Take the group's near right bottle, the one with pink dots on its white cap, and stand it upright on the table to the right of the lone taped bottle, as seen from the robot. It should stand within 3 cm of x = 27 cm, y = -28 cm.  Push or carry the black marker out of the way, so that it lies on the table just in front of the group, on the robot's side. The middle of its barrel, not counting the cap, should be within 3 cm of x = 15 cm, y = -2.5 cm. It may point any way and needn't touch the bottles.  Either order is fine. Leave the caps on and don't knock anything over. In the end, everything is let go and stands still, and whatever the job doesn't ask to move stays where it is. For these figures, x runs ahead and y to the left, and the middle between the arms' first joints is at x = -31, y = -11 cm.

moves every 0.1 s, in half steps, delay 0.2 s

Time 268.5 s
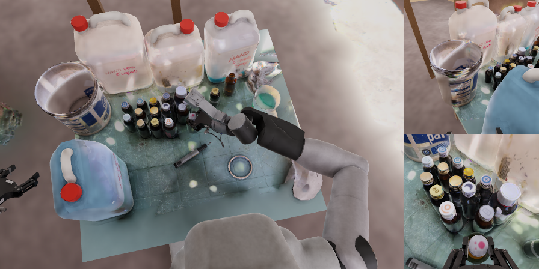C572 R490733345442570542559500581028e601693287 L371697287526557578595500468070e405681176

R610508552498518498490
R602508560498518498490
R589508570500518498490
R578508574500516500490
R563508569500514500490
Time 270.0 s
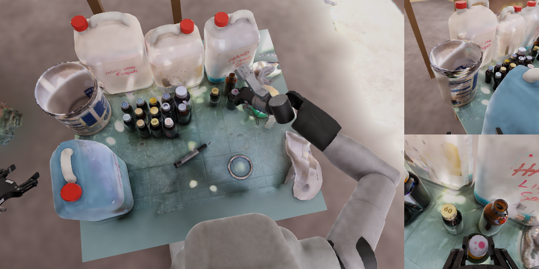C572 R527741373454570555577500564029e615687280 L371697287526557578595500468070e405681176

R501508496498500500506
R501508496
R501506496
R501506496
R501506496
R500504498
hold
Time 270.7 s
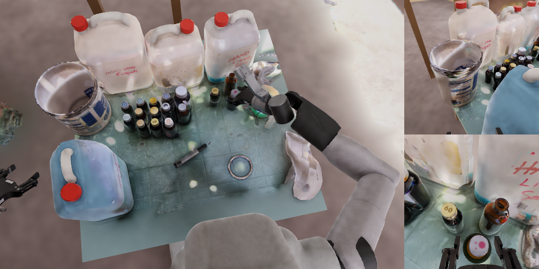C572 R527742373455570555577500564052e615687280 L371697287526557578595500468070e405681176

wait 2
R508488490
R516476481
R519460459
R517452438
R499472445501478494500
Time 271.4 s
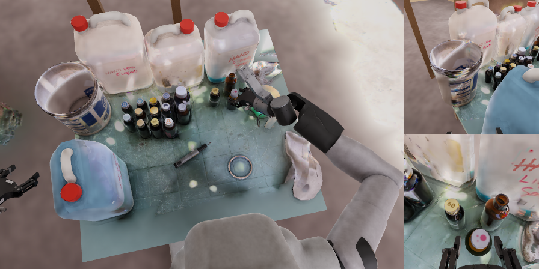C572 R529739369455571554577500564052e617685279 L371697287526557578595500468070e405681176

R486494460499456485500
R473508464499450484500
R461508463501452486500
R452516455499450485500
R448514454499448485500
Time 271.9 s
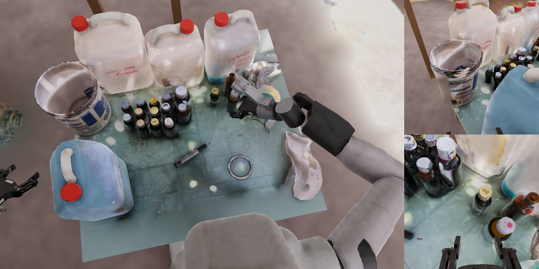C572 R525737355447576539555495584052e621680278 L371697287526557578595500468070e405681176

R450514455499450485496
R448514454499450485500
R448514454499448485500
R448514454501448486500
R448516456501450486500
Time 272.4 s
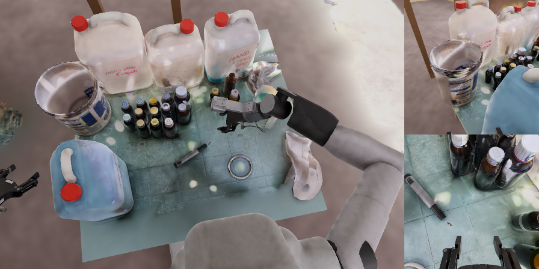C572 R513743342446584511510493599049e613676288 L371697287526557578595500468070e405681176

R447516452499450485500
R452514457499454485500
R455514462501456486500
R462512469500462490495
R467508473500468492495
